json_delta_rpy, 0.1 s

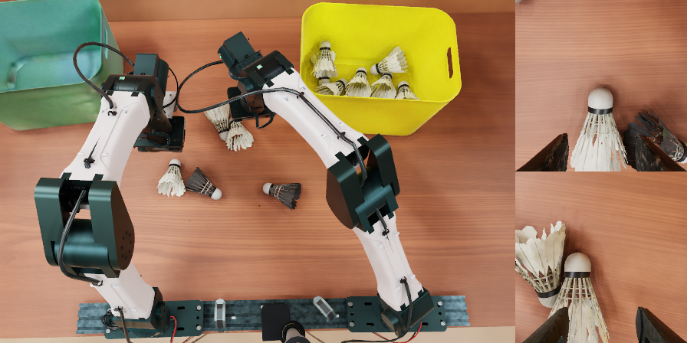R 443 46 88, 23 14 -96, 17 -98 -11, 40. L 356 223 97, 2 0 -100, -4 -100 0, 40. Camera 23 26 908, 32 0 -95, -2 -100 -1

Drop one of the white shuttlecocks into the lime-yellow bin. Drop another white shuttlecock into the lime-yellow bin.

{"right": {"position": {"x": 0.3, "y": -0.2, "z": 0.3}}}
